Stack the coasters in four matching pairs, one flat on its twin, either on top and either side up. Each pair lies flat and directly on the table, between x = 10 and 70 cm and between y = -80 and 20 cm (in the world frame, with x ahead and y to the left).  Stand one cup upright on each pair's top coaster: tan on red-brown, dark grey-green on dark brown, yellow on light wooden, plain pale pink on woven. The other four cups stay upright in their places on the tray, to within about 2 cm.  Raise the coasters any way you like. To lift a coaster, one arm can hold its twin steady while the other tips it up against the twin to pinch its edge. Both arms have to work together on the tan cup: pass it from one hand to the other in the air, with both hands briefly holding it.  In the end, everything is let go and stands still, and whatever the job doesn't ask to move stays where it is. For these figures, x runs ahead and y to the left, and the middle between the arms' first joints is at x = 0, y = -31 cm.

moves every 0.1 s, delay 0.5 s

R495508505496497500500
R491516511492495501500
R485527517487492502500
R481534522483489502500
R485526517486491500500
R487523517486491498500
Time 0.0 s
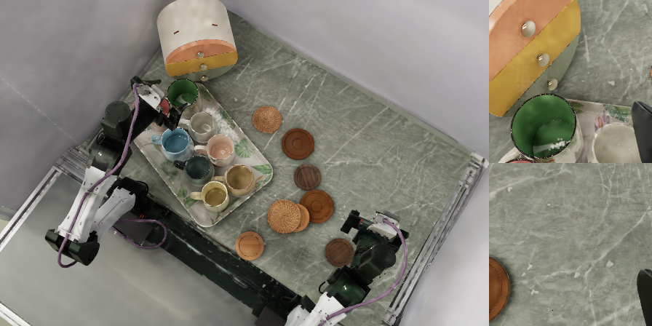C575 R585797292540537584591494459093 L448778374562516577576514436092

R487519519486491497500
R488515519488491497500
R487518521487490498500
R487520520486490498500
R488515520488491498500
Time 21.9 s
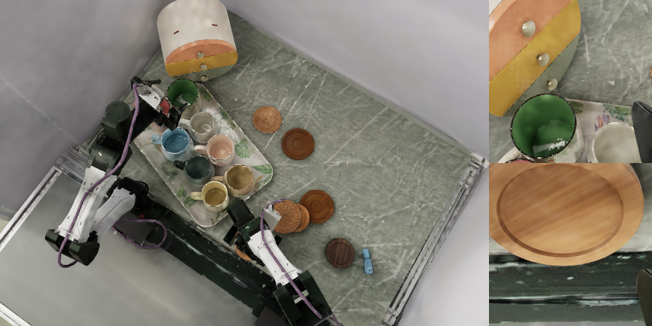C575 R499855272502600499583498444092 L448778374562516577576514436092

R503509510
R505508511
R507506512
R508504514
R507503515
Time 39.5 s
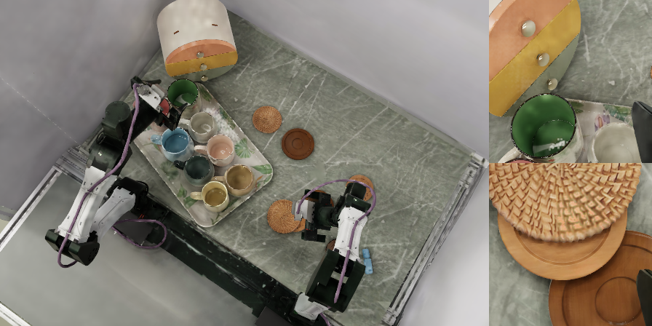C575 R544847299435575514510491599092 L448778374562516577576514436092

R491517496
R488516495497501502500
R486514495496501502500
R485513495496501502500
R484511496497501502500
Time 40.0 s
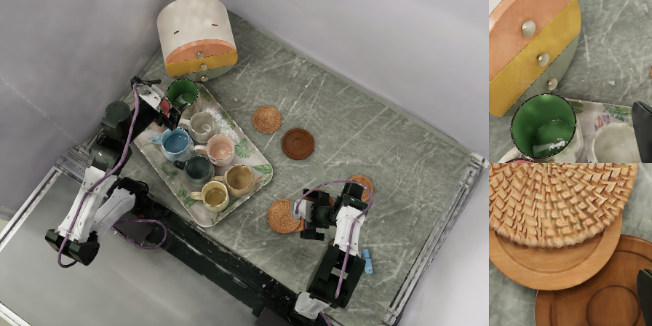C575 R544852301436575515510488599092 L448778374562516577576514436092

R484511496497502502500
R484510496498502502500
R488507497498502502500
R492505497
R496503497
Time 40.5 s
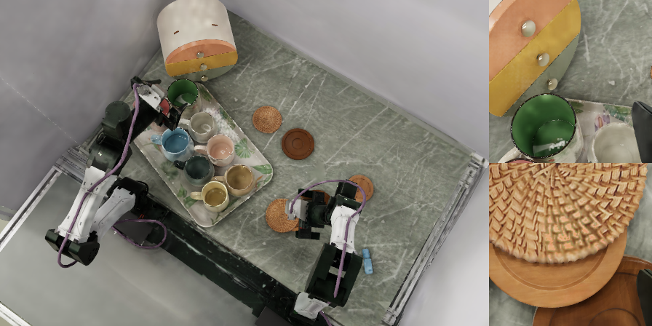C575 R540854302436576514509489599092 L448778374562516577576514436092

R496503497
R496503497
R496503496
R496502496500501502482
R497501497500500501482
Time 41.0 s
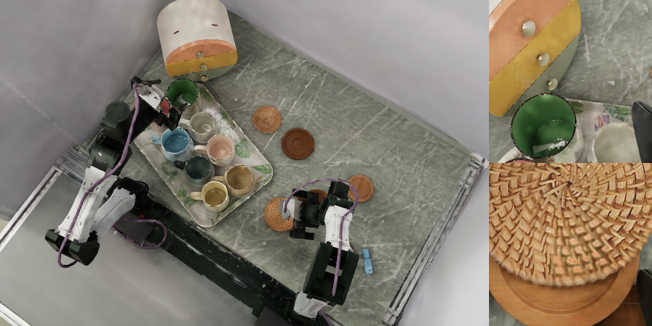C575 R537856301436576513509491599092 L448778374562516577576514436092

R499501498500500500486
R500501499500500500486
R500501499500500500486
hold
hold
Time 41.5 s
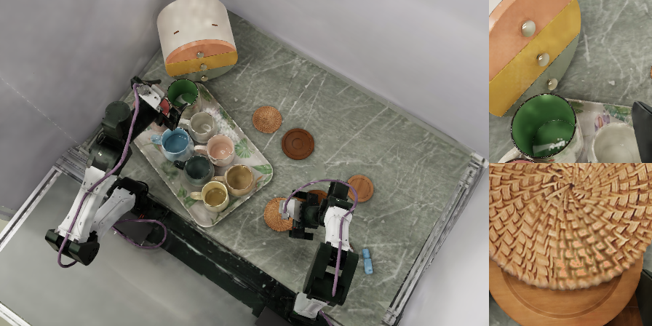C575 R536857301435575513511492599089 L448778374562516577576514436092

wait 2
R500497500
R500493499
R500487499499499502490
R500481499498499504490
R500473500497500508490
R500465504497500512490
R499464503496500515490
R499466500494500517490
R497478496494500514490
R496486495495500510490
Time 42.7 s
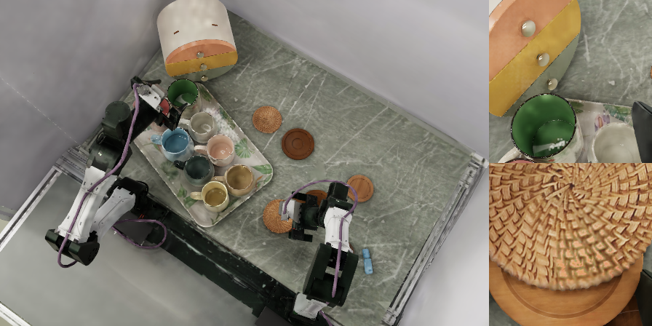C575 R535855299434574511510495599089 L448778374562516577576514436092

R496490495497500507490
R499492499498500505490
R500493501499500504490
R501494502499501503490
R502495502
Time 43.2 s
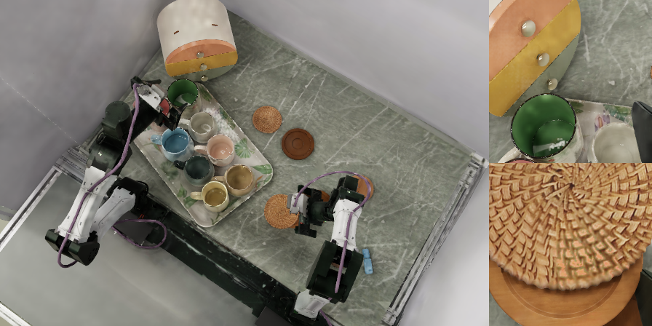C575 R536846301425565509510499599089 L448778374562516577576514436092

R501497501
hold
hold
hold
hold
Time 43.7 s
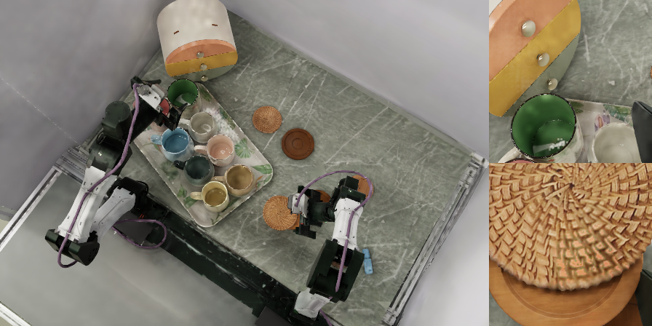C575 R535844300423563508510500599089 L448778374562516577576514436092

hold
R510501504500502499490
R519501508500504499490
R532502513500508499490
R539502514500510500490
R542502514499510500490
R542502514499510500490
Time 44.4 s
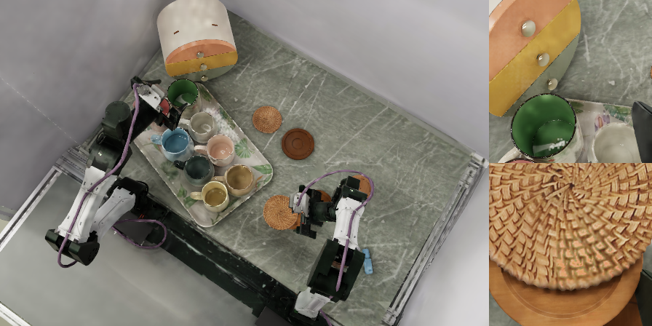C575 R535844300422562508511501599089 L448778374562516577576514436092

R527502508499506500490
R526502507499506500490
R528501508499507500490
R538501514499510499490
R544501515499512500490
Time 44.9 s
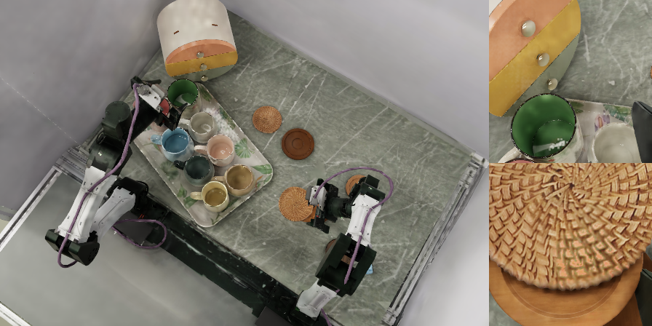C575 R551844307424562519524500597089 L448778374562516577576514436092

R529501508498508500490
R527501508497508501490
R527501509497509502490
R523500508497508501490
R528501508498510502490
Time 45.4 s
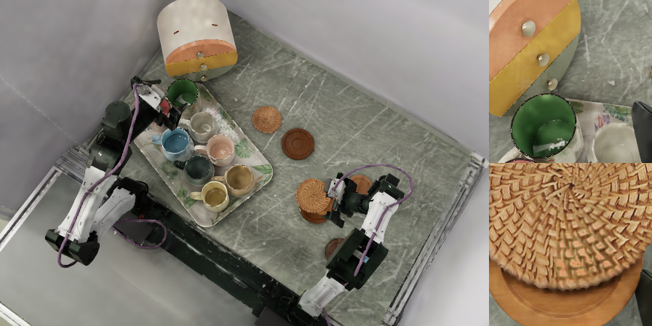C575 R564845313427562528535498594089 L448778374562516577576514436092

R531501509497511502490
R524500509498508501490
R528501510498510501490
R527501509497510502490
R524500510498509502490
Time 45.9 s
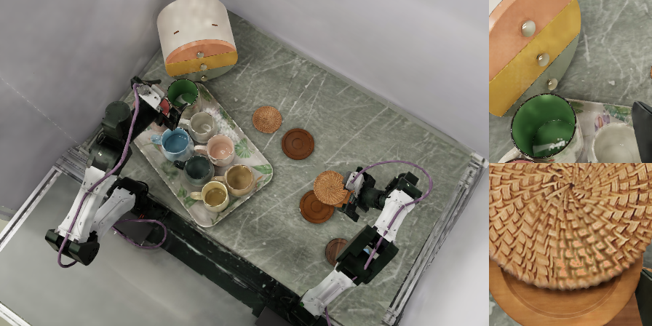C575 R576845317430563535543498590089 L448778374562516577576514436092

R524504509498508502490
R518507505498507503490
R513506505498506502490
R508509503498505502490
R504511501499503501490
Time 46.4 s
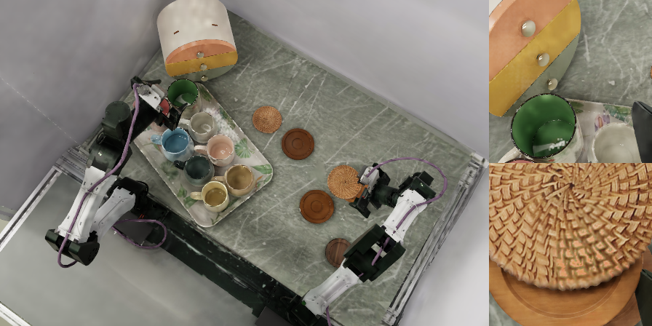C575 R588846322435563543553497585089 L448778374562516577576514436092

R503512503
R503513503
R503514502
R501514501
R500515500
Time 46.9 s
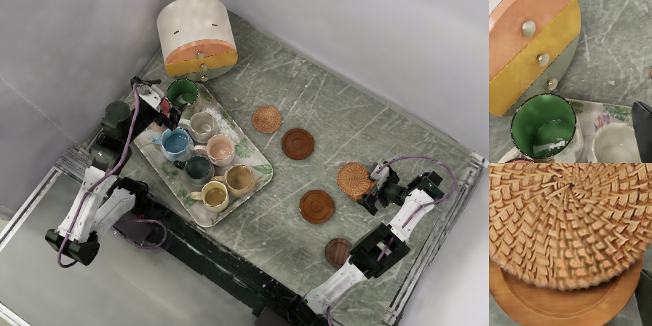C575 R592848323436562545557500582089 L448778374562516577576514436092

R500516499
R500515500
R500512500
R500510499
R499508499
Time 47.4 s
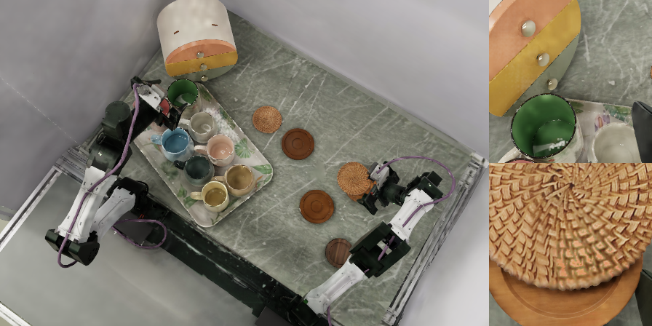C575 R593851324437563545557499582089 L448778374562516577576514436092

R499507499
R499506499
R500506499
R500505499
R500503500
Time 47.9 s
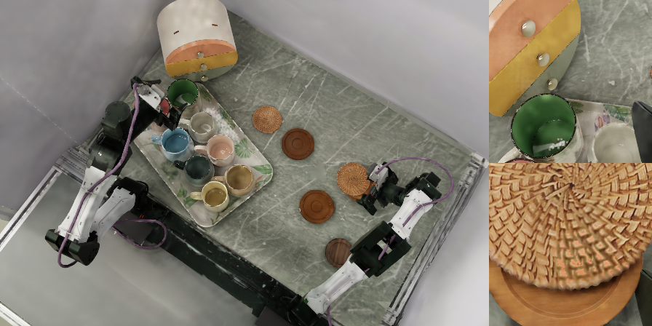C575 R593853324437563545557499582089 L448778374562516577576514436092

hold
hold
hold
hold
hold
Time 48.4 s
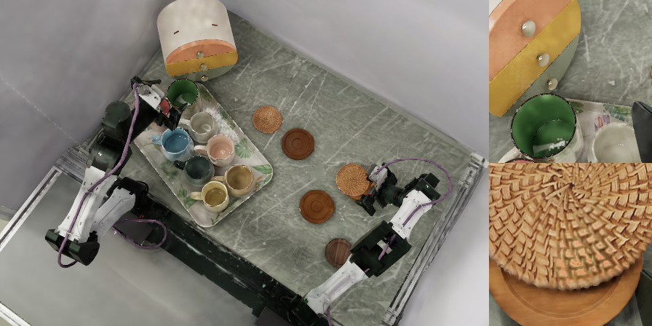C575 R593855324437563546558500581089 L448778374562516577576514436092

R500499499500500500514
R500499500500500500505
hold
hold
hold
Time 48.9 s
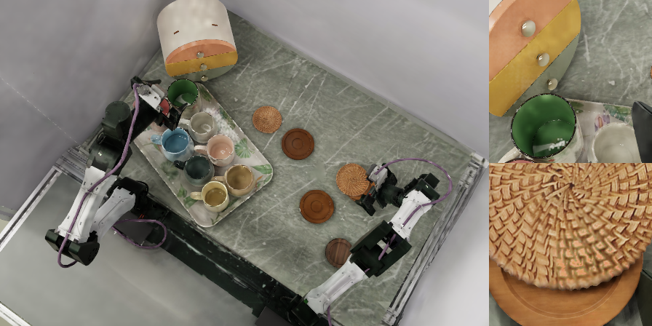C575 R593855324437562546558500581089 L448778374562516577576514436092

hold
hold
hold
R506498495
R511497491
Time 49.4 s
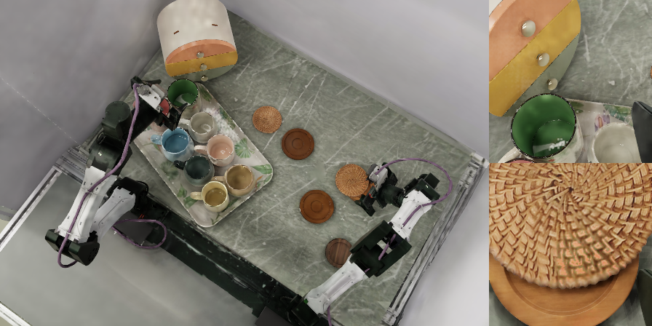C575 R593855324437562546559500581092 L448778374562516577576514436092

R515493488
R517489488
R514480489499499499500
R509471490
R501472490496502499500
R495477489493505499500
R487486488489511499500
R485485491488516496500
R486485495487520492500
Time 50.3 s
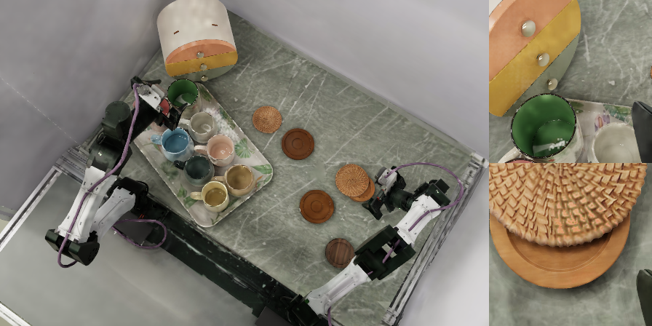C575 R599849321438561548561500579092 L448778374562516577576514436092

R488488500487522490500
R489492503487523490460
R490496503486524491460
R492497502486525491460
R493496502486526491474
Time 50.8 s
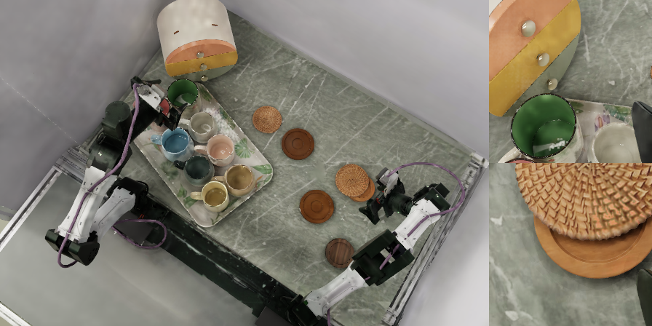C575 R593846314440564548571514569092 L448778374562516577576514436092

R492495501486526490479
R492494501486526490490
R492495501486527490500
R492496500486527490500
R492497499487527491500
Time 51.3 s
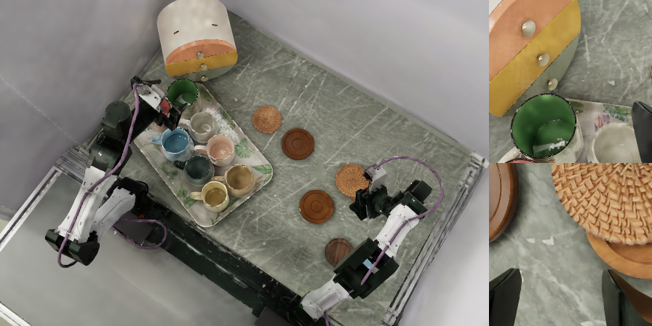C575 R583846312454575547586524545038 L448778374562516577576514436092

R492498499487527491500
R499497501492521491500
R500497502493519491500
R501497502494517490500
R500497502494516490500
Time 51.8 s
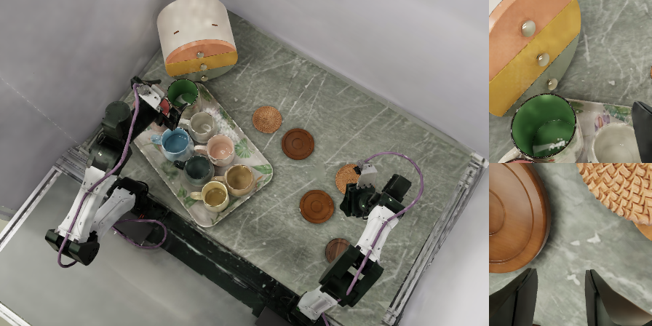C575 R575846310469586540595527515029 L448778374562516577576514436092

R500496503496513491500
R502496503497511491500
R504497503498510491500
R503498503498510491500
R502498504498509491500
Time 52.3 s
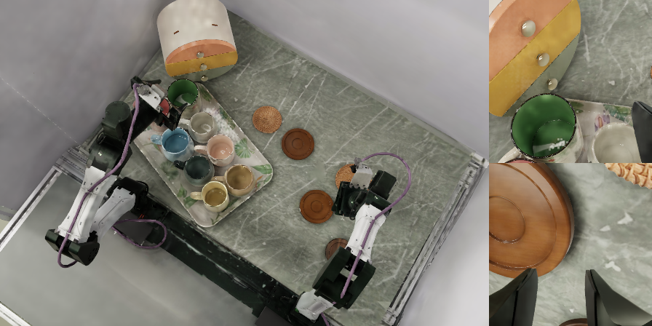C575 R570848308479592533596526490029 L448778374562516577576514436092

R504496505499507491500
R507494506501505491500
R508494506502503491500
R509494506503502491500
R509493506503501492500
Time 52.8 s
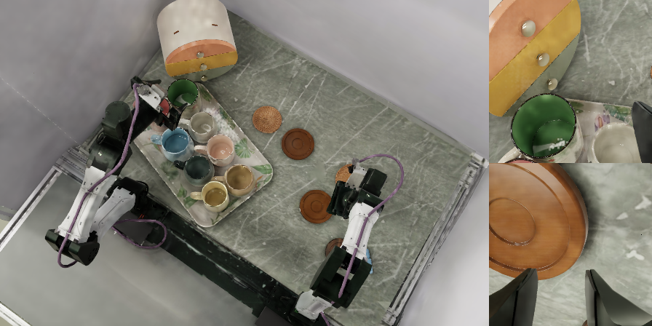C575 R567850306483595527595523477029 L448778374562516577576514436092

R508493507504500492500
R508493507504500493500
R506495506503500494500
R504498503501500497500
R502501500
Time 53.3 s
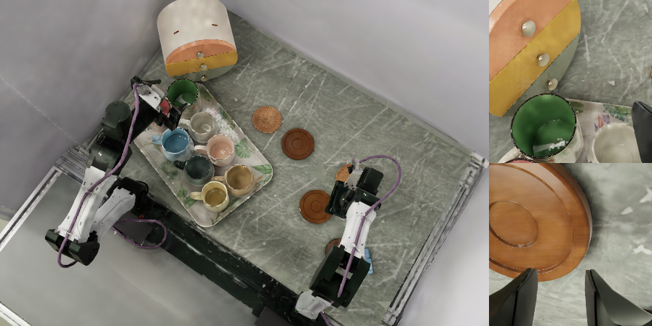C575 R567850306486596525594521473029 L448778374562516577576514436092

R500502499
R499502499
R499502499
hold
R499502499
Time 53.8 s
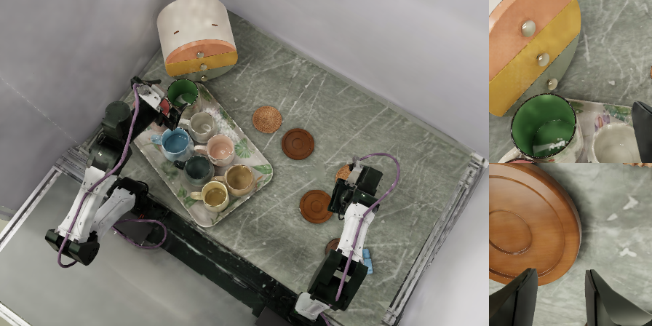C575 R569848308492595529595516474029 L448778374562516577576514436092

R499502499
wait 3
R499509500
R498516500
R498523500
R498526501
R499522504
R501518506
R501514507
R500514505
R500511504
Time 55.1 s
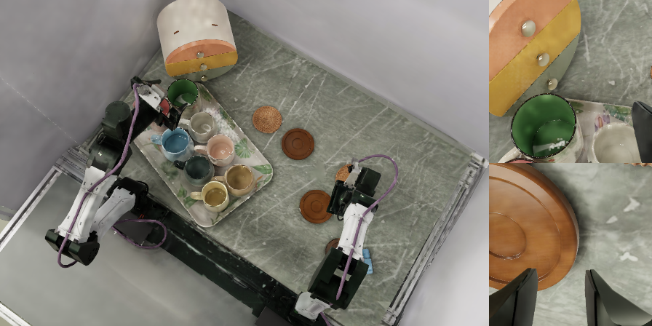C575 R568853307492596527595516473029 L448778374562516577576514436092

R499508503
R499507503
R499507503
R499507503
R499507503
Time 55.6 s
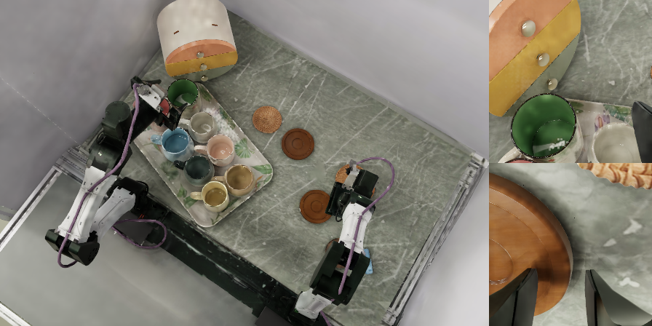C575 R568857307492596528595516473029 L448778374562516577576514436092

R499507503501500500472
R499506502501500500472
R502507501500500498482
R502507499499500498490
R502508499499500498490
R502507499499500498490
R502508499
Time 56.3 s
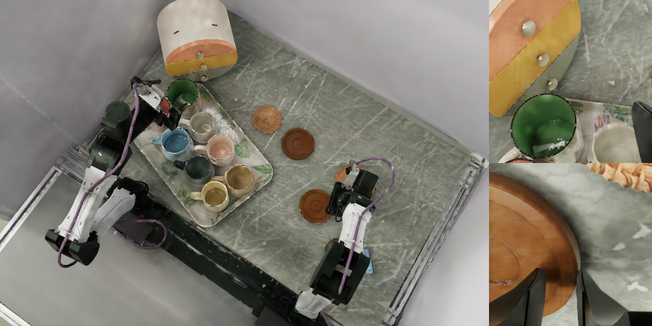C575 R567857308490595530595518473011 L448778374562516577576514436092

R502508499
R502498499
R502489499
R502477499
R502465499
R502457499
R502452501
R502459500
R501468499
R500477498
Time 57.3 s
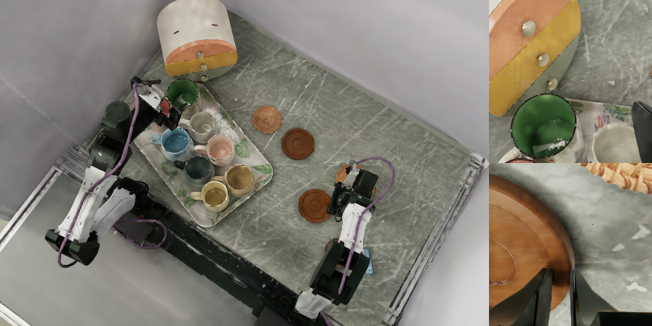C575 R568856308490596528595518473011 L448778374562516577576514436092

R501480499
R502480501
R502480502502500498490
R502482503503500498490
R502486502502499498490
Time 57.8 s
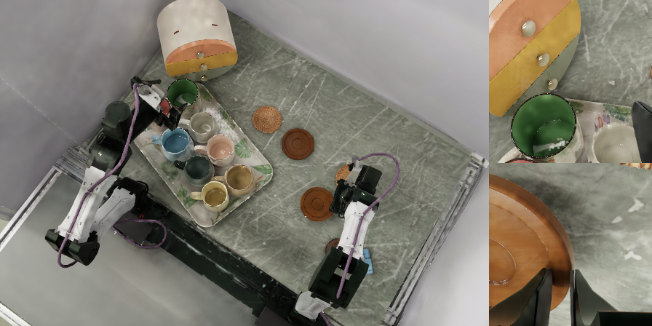C575 R568849308490596527595517473011 L448778374562516577576514436092

R500494500
hold
R500503499
R500503500
R501503501
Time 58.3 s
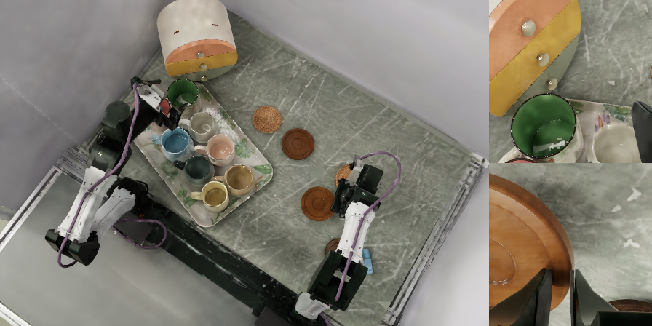C575 R568844308492595529595516473011 L448778374562516577576514436092

R501503501
R501503501
R501503501
R501503501
R500503501
R500503501
R497502511500505501490
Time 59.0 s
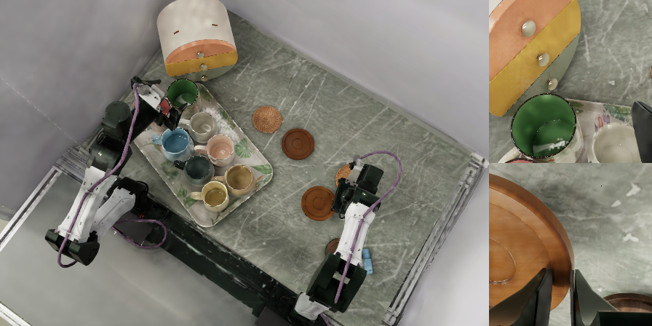C575 R568843308492596528595516474011 L448778374562516577576514436092

R493501520500509501490
R488500533501515501490
R484498542501520500490
R486498539502520500490
R487498540501523501490
R488498540501525501490
R490497539501525501490
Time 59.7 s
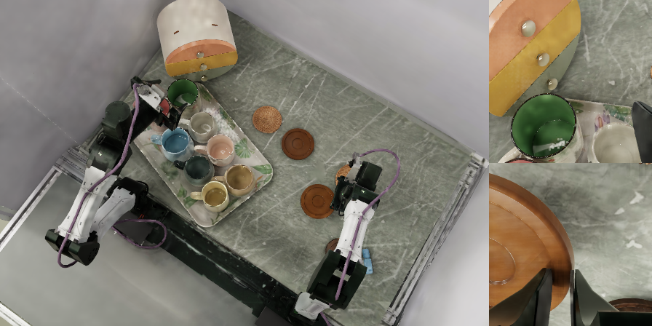C575 R566844312493596528594516471011 L448778374562516577576514436092

R487498539500525501490
R485498537499525501490
R487499534499524501490
R486499534499525501490
R487500533498526502490
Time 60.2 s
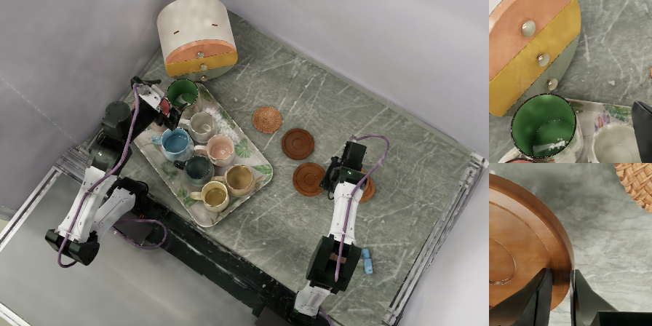C575 R560843329499595531586517452011 L448778374562516577576514436092

R490499530498524501490
R491504526498522501490
R492508518497520501490
R496508510497516500490
R499512504497512500490
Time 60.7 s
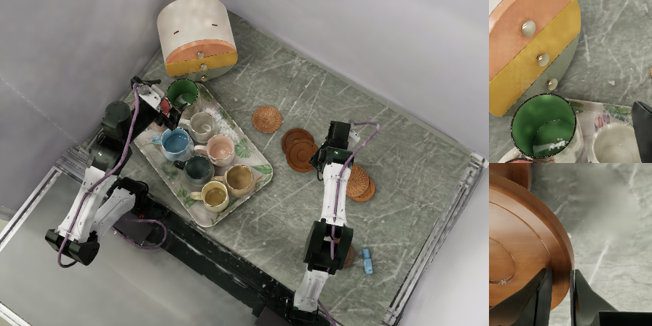C575 R554843345505595532573518434011 L448778374562516577576514436092

R502514499498508499490
R503514499499506499490
R503515499499505499490
R503518499499504499490
R503518499499504499490
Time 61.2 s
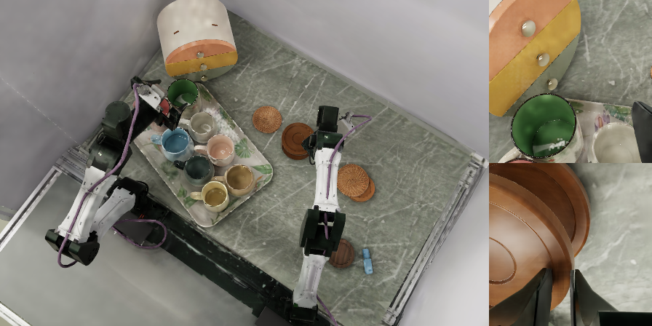C575 R550845354509595530560518422011 L448778374562516577576514436092

R503518499499503499490
R503518499499503499490
R503517499499503499490
R503514498499503499490
R502511498499503499490
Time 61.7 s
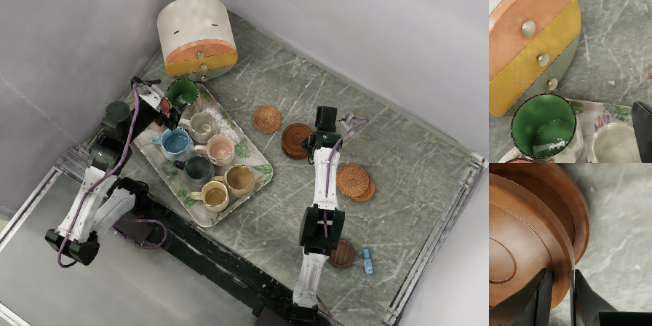C575 R550847354510595529558518421011 L448778374562516577576514436092

R502510498499503499490
R502509498499503499490
R502509497499503499490
R502508497499503499490
R502505498
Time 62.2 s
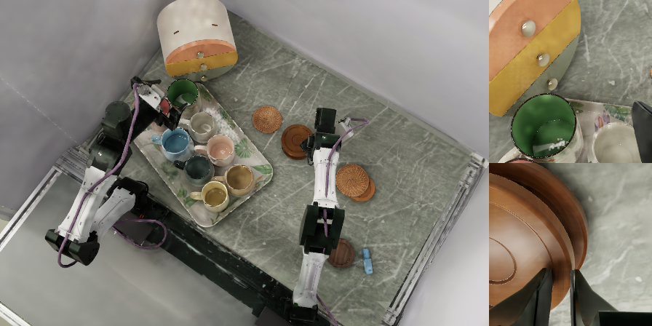C575 R550850354510595529558518421011 L448778374562516577576514436092

hold
hold
hold
hold
hold
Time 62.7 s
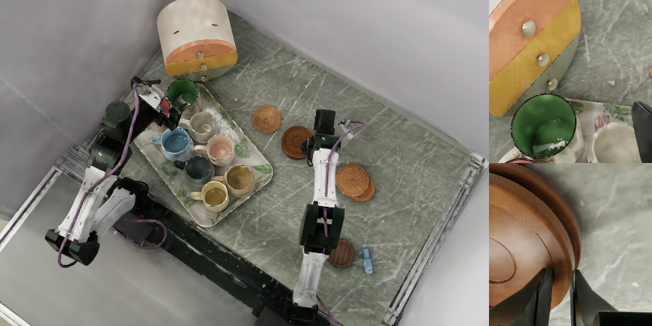C575 R550853353511595528556517419011 L448778374562516577576514436092

hold
hold
hold
R499499500499499500514
R500498500500499500509
R500498500500499500508
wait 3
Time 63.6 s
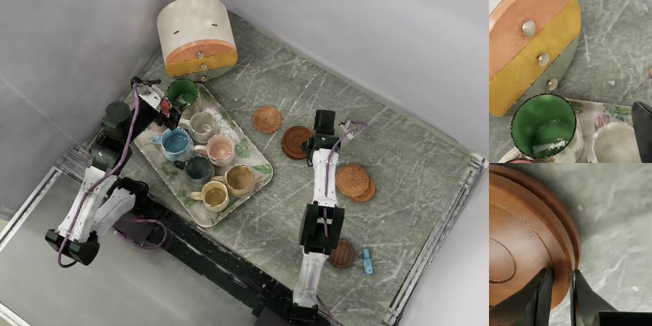C575 R551853354512595528555517419011 L448778374562516577576514436092

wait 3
R499488500
R499477500
R501467497502502501521
R503464494504503501521
R507472485508507503515
R512473481513510505500
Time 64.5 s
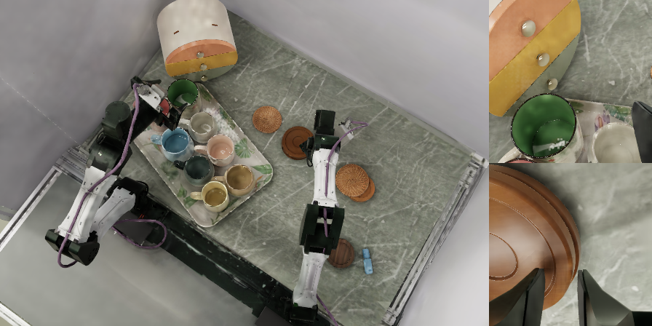C575 R551853354512595528556517419020 L448778374562516577576514436092

R516478479519514507500
R523480487525517508500
R525483491529519509500
R523484495531519509500
R522483497532518509500
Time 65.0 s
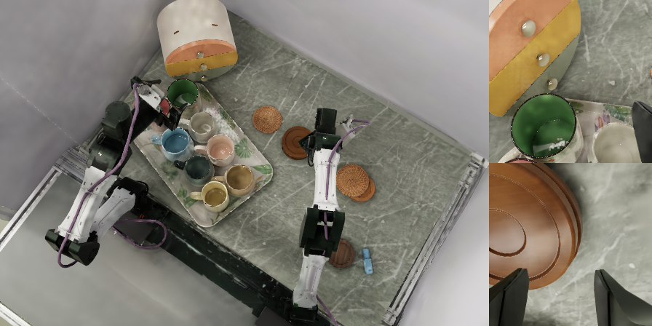C575 R550846349511595528554518418040 L448778374562516577576514436092

R522480499533518508500
R523479498533518508500
R523478497533518508500
R523479495533517508500
R523479494533517507500
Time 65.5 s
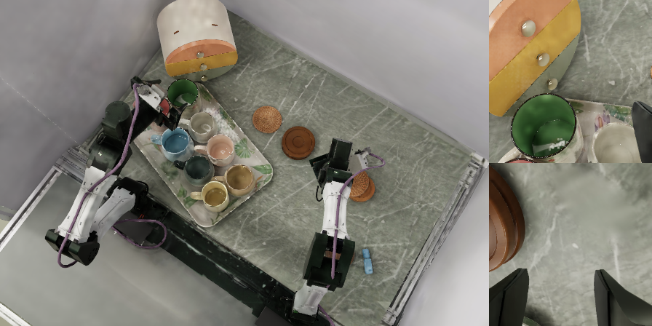C575 R558846336512589545534539415040 L448778374562516577576514436092

R523480493533517507500
R523480492533516507500
R518477500528511504500
R517477501526510503500
R514476502525509502500
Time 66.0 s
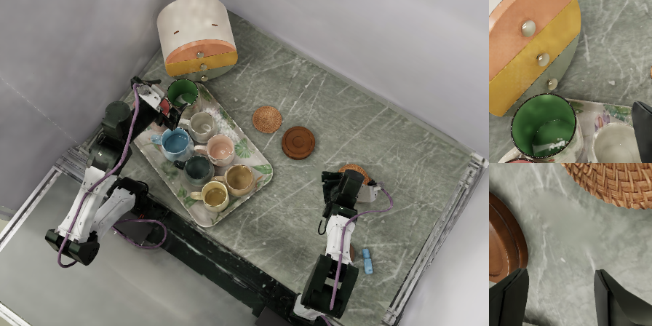C575 R566847328518575564511563423040 L448778374562516577576514436092

R513481497523509503500
R512484495519508503500
R511485498517506502500
R509487499515504501500
R507493497513504502500
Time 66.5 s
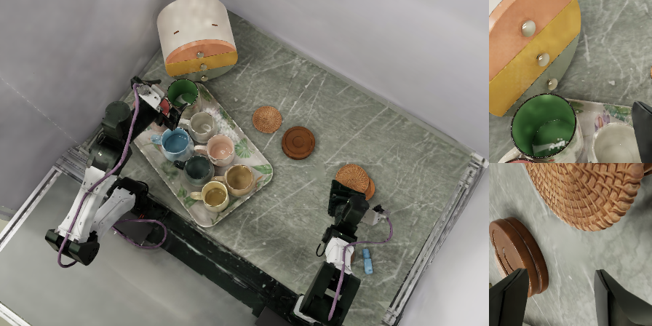C575 R571847323525560576495579439040 L448778374562516577576514436092

R506497495512504502500
R506497495512504502500
R506496495511503502500
R504493498510502501500
R503490500508501501500
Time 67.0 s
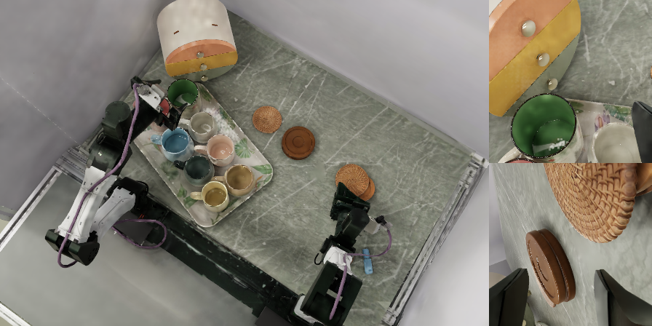C575 R575846320531549581488587452040 L448778374562516577576514436092

R501490500507500500500
R500493499505500501500
R500494499505500500500
R500495498505500501500
R500496498504500500500
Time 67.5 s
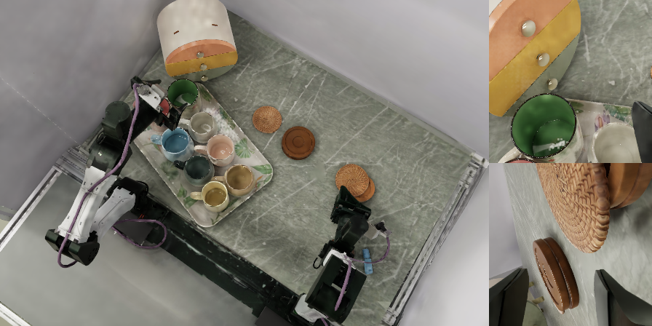C575 R577848319534545583485589458040 L448778374562516577576514436092

R500497499
hold
hold
hold
R499502499
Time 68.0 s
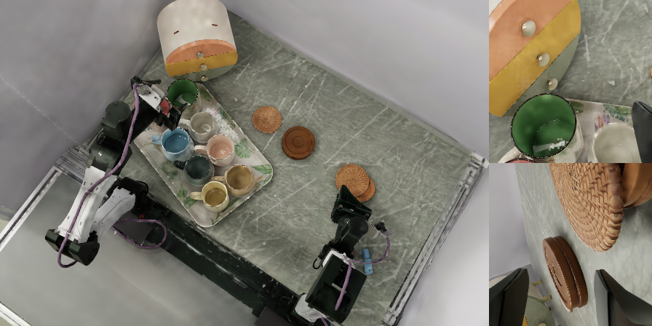C575 R577846319534542584484591461040 L448778374562516577576514436092

R499503499
R499502499
R500502500
hold
hold
